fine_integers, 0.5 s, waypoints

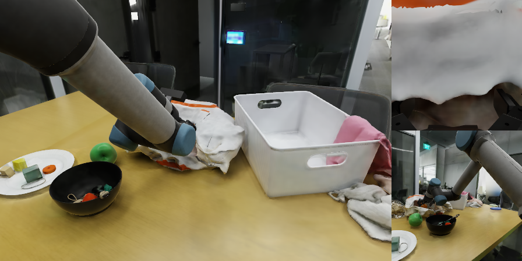R 813 17 54, 64 -13 -76, -21 -98 0, 85. Camera 115 -314 451, 83 33 -46, 36 -93 -3
81291,1699,5350,28630,-3012,10682,8488

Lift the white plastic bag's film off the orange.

86146,788,3350,28631,-3011,10651,8500
